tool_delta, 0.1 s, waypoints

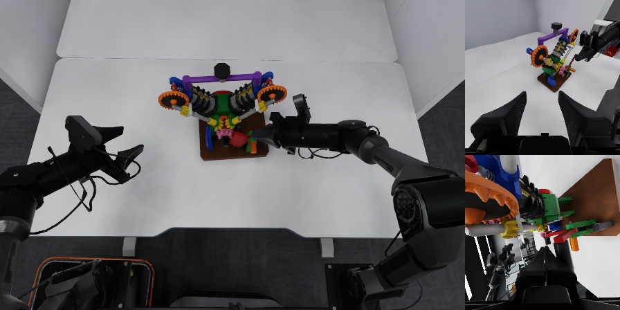R 72 687 346, -88 42 23, 40 91 -13, 0. L -221 612 290, 58 49 65, 74 1 -67, 59. Camera 849, 1 92 39, 100 -2 0

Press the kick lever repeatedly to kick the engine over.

R502489496502501498500 L500500500500500500501
